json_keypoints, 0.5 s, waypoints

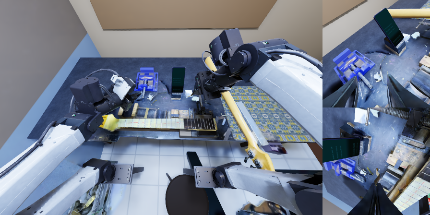R 316 -136 216, 34 24 -91, -89 -23 -40, 3. L 326 132 206, 75 -55 -37, -65 -71 -26, 40. Camera 35 0 570, 49 3 -87, 3 -100 -2
{"right": {"points": [275.0, -165.6, 325.2, 326.2, -133.7, 220.8, 305.8, -139.0, 211.8]}, "left": {"points": [235.6, 197.7, 250.8, 306.1, 110.6, 198.5, 345.0, 153.2, 214.2]}}

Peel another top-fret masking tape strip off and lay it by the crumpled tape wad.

{"right": {"points": [311.7, -109.7, 334.2, 352.2, -59.3, 232.7, 335.4, -66.4, 224.4]}, "left": {"points": [246.6, 173.3, 242.6, 308.9, 76.1, 198.3, 351.6, 111.8, 220.6]}}
